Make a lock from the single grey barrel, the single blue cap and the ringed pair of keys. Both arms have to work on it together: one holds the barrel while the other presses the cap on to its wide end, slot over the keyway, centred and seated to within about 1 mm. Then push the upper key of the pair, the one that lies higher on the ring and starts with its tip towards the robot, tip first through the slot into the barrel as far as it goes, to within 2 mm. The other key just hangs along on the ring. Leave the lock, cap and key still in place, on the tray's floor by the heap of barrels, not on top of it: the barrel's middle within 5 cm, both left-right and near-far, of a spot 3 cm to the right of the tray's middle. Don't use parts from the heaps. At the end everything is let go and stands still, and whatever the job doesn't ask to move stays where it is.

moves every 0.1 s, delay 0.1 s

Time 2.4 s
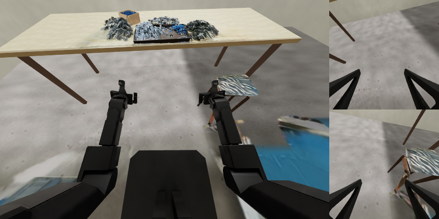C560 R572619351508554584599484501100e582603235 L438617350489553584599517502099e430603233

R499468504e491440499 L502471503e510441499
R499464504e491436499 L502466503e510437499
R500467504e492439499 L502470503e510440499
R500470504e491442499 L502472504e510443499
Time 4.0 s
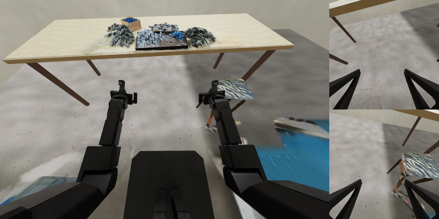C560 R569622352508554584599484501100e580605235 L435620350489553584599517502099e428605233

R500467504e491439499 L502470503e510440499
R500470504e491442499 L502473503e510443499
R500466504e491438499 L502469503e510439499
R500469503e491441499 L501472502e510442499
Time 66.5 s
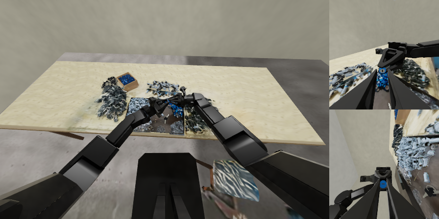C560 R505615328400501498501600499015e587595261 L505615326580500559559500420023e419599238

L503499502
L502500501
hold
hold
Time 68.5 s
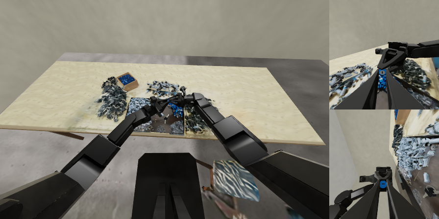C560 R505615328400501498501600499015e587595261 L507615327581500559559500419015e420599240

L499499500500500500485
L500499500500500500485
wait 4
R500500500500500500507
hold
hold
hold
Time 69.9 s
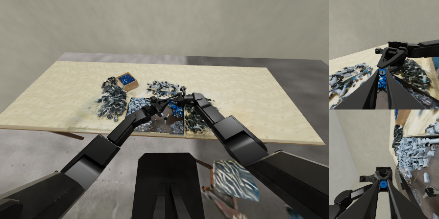C560 R505615328400501498501600499024e587595261 L507615327581501559559500419015e420599240

hold
hold
hold
hold
R500499500500500500510
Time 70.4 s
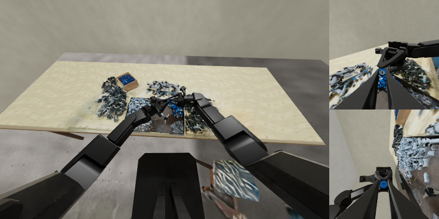C560 R505615328400501498501600499020e587595261 L507615327581501559559500419015e420599240

R500499500500500500510
R500499500500500500506
hold
hold
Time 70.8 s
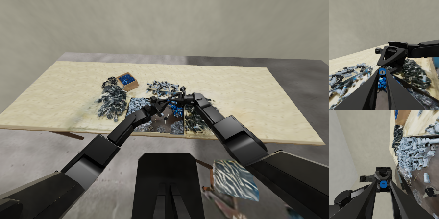C560 R505615328400501498501600499029e587595261 L507615327581501559559500419015e420599240

hold
R508500500
R516500500
R520500502
R518501502
R512502501503500495500 L494500496
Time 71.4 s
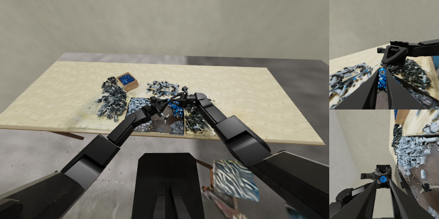C560 R509615328400501497501600499029e589594260 L507615327581501559559500419015e420599239

R509504500505499489500 L487500491
R506504499508497484500 L480500488
R501500499510495484500 L476501486
R496498499510494484500 L472500486
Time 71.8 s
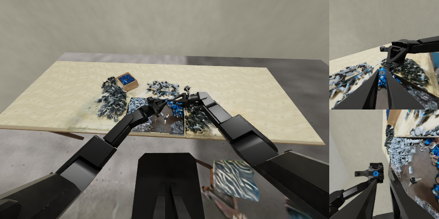C560 R513619327402517495517598506029e593592261 L502614325581500559559500419015e416597238

R494501497509495483500 L467498487
R494502497509495484500 L462497488
R494501497509494484500 L461498488
R496497499506496490500 L475499491
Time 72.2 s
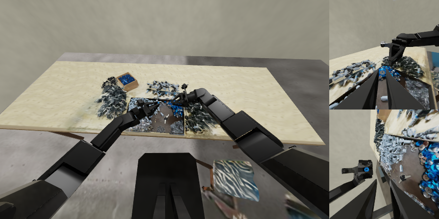C560 R511622326409541492539590518029e596589264 L490614321581500559559500419015e408593232

R496496499507496491500 L475499491
R497502499508496486500 L471497489
R497499499506497491500 L475500491
R496496500507497491500 L472501492
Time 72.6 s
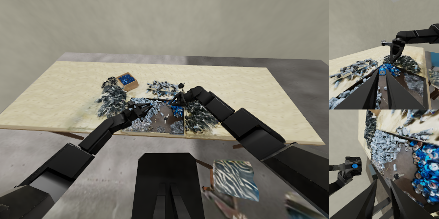C560 R510624325418556492552581527029e597586267 L480613318581500559559500419015e401589228

R497502499508496486500 L471497489
R496498499506496491500 L475501490
R495496500506496491500 L471501492
R496502499507496486500 L470497490
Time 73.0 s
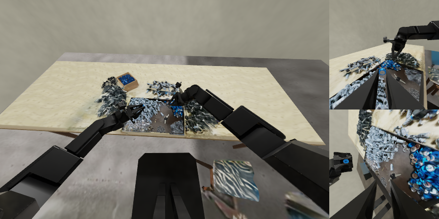C560 R509625325427568494562570535029e596584270 L470612315581500559559500419015e395584225

R494498498506496491500 L474502491
R492497498506496491500 L486504496
R494502499508496486500 L499502498
R488500497509494485500 L500502497
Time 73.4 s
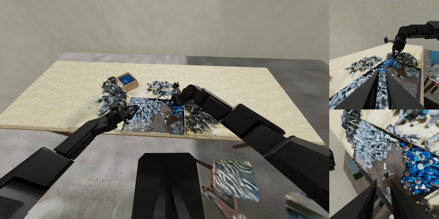C560 R510628325441581498573554542029e595582274 L463611313581501559559501419015e391580223

R485498496509493485500 L500502497
R483500495508493485500 L500502497
R483503496508494485500 L501502497
R483505497508494485500
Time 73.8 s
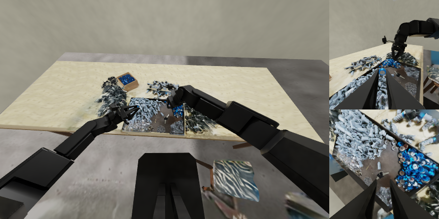C560 R508631324463593505580529552029e590580279 L463611313581501559559500419015e391580223

R483505496508493484500
R484506499507494484500
R484507501505495485500
R484512504499497488500e467487522
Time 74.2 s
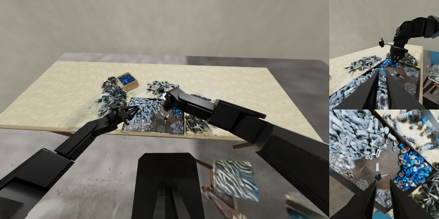C560 R503634323484598513580505560029e581578286 L464612312581501559559500419015e391580223

R484514505494499491500e467485521
R488512509493500492500
R490511506494501494500
R494511504496501496500
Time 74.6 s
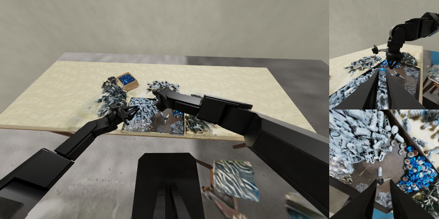C560 R497638324495600506579500562029e569574292 L464612312581501559559500419015e391580223

R495509503497500498500
R496507504498500498500e488489509
R495505503e488488510
R496503506501499497500
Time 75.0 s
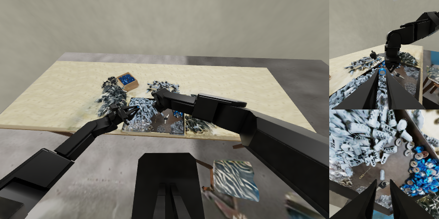C560 R495643324498600501579501561029e564573293 L464612312581501559559500419015e391580223

R495505503499500498500
R495505501
R496502501
R498500500e496495504
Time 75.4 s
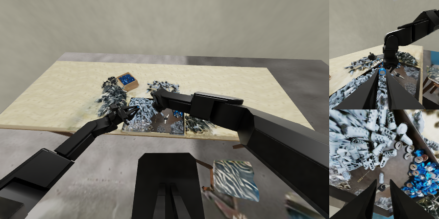C560 R495644325500600501579499561029e561571295 L464612312581501559559500419015e391580223

R498499500e496494504
R499497503
R498497503
R498498502
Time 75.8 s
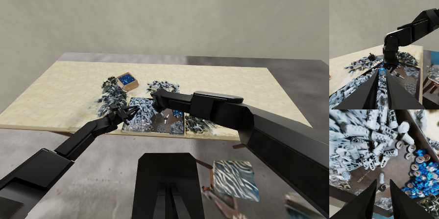C560 R494645324500600500579500562029e561571295 L464612312581501559559500419015e391580223

R498498501
R498498501
R499499501
hold
hold
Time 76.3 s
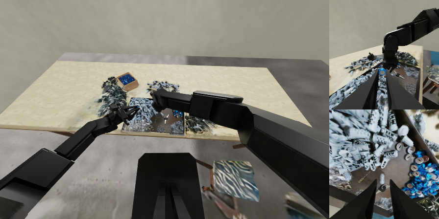C560 R494644325500600501579499562029e560570295 L464612312581501559559500419015e391580223

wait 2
R499504498
R498507497
R498510496499501499500
R498510494
R499511493
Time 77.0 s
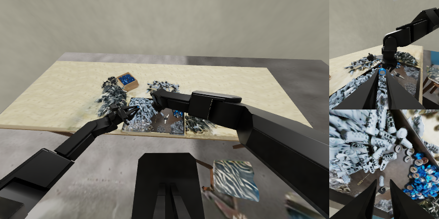C560 R493646326501600502579498561029e559570295 L464612312581501559559500419015e391580223

R500513492
R501515491e497501499
R501513490e497500499
R502507494
